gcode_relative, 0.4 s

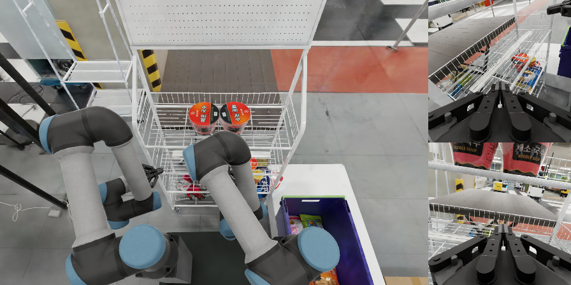R 382 -7 832, 99 1 -13, 3 -99 15, 1. L 378 317 804, 59 -66 -47, -80 -56 -22, 1. Camera -112 37 1817, 54 2 -84, 1 -100 -1

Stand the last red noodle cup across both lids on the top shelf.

T1 G91 G1 X-0.4 Y-2.9 Z-13.4 A-1.8 B0.5 C-0.3 S0.0
T2 G91 G1 X-0.6 Y5.6 Z-23.3 A-1.8 B1.4 C0.6 S0.6
